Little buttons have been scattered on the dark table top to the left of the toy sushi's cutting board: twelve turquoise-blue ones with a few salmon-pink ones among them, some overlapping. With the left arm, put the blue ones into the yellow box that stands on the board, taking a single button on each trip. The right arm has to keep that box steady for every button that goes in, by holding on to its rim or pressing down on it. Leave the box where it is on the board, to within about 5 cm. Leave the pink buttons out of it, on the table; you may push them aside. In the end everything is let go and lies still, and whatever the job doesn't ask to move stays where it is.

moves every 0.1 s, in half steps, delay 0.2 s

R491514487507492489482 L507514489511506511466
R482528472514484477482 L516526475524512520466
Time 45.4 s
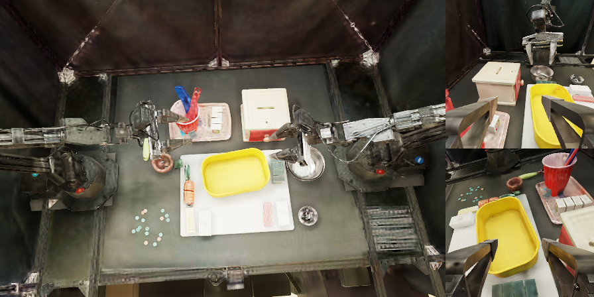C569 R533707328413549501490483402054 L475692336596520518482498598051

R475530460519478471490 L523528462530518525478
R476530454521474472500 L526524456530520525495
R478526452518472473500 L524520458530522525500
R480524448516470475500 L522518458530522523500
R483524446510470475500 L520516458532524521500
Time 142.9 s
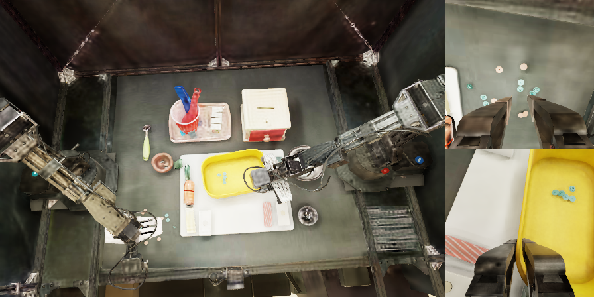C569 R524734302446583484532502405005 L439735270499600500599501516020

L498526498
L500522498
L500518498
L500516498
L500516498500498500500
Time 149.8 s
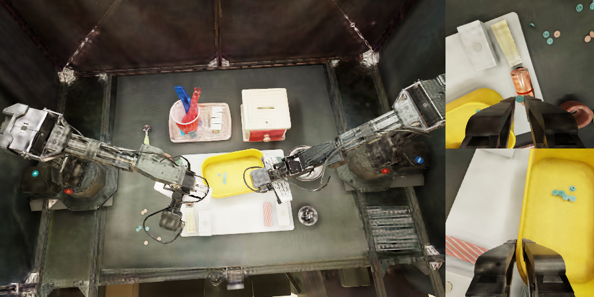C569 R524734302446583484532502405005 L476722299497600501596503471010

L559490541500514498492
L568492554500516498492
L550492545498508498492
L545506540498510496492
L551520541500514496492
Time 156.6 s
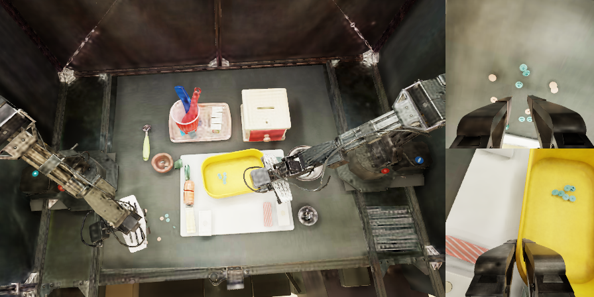C569 R524734302446583484532502405005 L439738273500600500532500405020

L492520501500506500500
L494520499500506500500
L494518499502506502500
L494512499
L496504500
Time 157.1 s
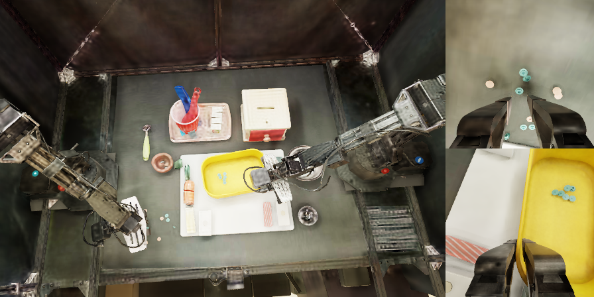C569 R524734302446583484532502405005 L438741273500600500529500404020

L496502502
L496502502
L496502502
L496502502
L496502502
L496502502
L496502502
L496502502
L496502502
L496502502
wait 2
L500506500
L500512498
L500514496
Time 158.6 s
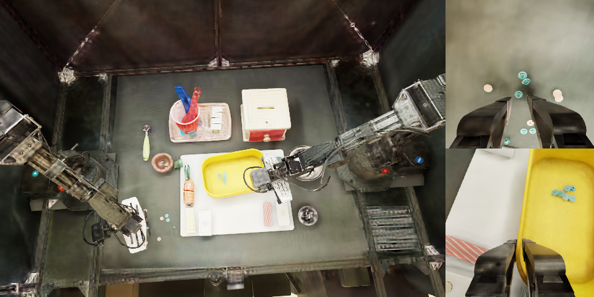C569 R524734302446583484532502405005 L438742273499600501528501404020

L500516498
L502508498
L502504498
L502504498
hold
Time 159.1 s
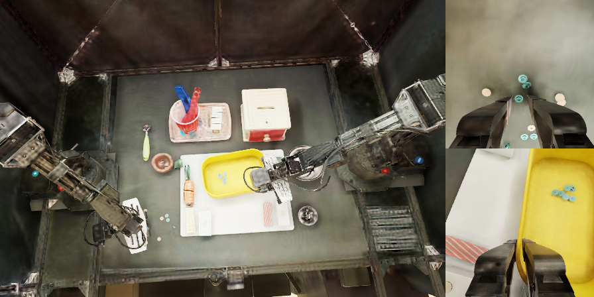C569 R524734302446583484532502405005 L438744273499600501528501404020

hold
L502504500
L502504500
L502504498
L502504500
L502504500
L500504500
hold
L502502500
L502504500
L502502500
L502502500
hold
L502502498498500498480
L502504500500500500480
L500504500500498500491
L500504500500498500491
L500504500500498500491
L504468500500486500491
L504434500500474500491
L527400508498466498491
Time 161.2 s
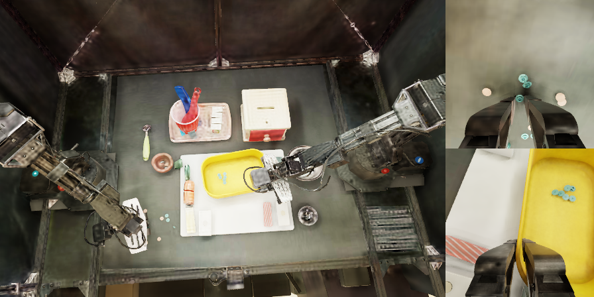C569 R524734302446583484532502405005 L437742274498600501532502405010

L549386518498464496491
L563406534498466496491
L571426538498470496491
L573442540498472496491
L577458543498472496491
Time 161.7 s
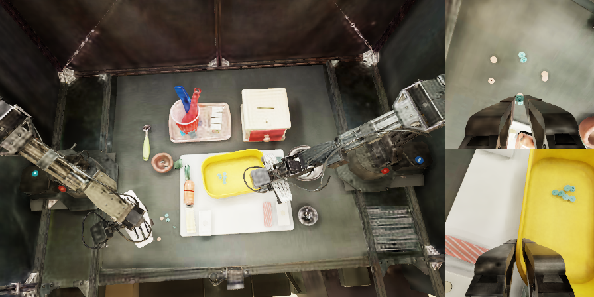C569 R524734302446583484532502405005 L446725279498600502552503415010

L578474545498474496491
L578482547500474498491
L556486531498482498491
L556488531498482498491
L565490534498482496491
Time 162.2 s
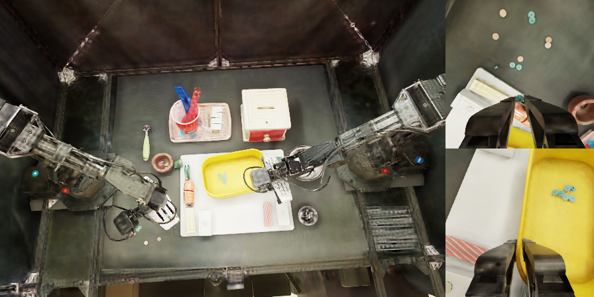C569 R524734302446583484532502405005 L458721288497600501566503425010

L578490545500476496491
L555492535500482496491
L555490535500482496491
L565490538500480496491
L578488551500474496491
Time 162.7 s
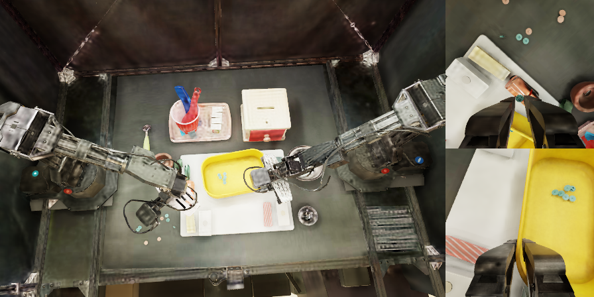C569 R524734302446583484532502405005 L469722294497600502574504433010

L557488539498480496491
L557488539500480496491
L565488540500478496491
L576488547501474494491
L557486539501480494491
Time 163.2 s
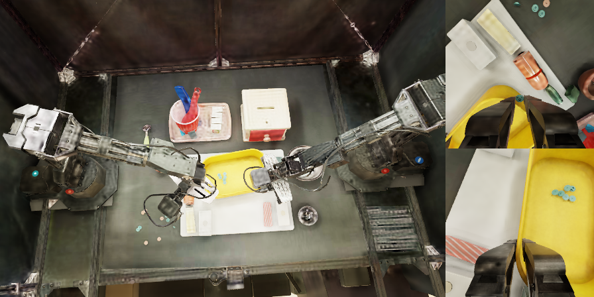C569 R524734302446583484532502405005 L483722303496600502584504445010

L551502535499480494491
L555520537500478496491
L561526539501476494491
L547514534501482494491
L532512523501484492491
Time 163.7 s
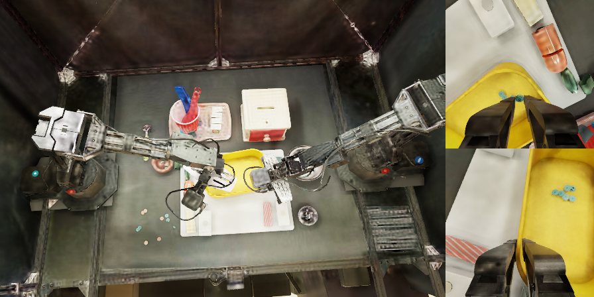C569 R524734302446583484532502405005 L492728310495600501590505458010

L521518514501486494491
L519518512501486494491
L515516511500486496491
L511512511498488496491
L509508513500490496491
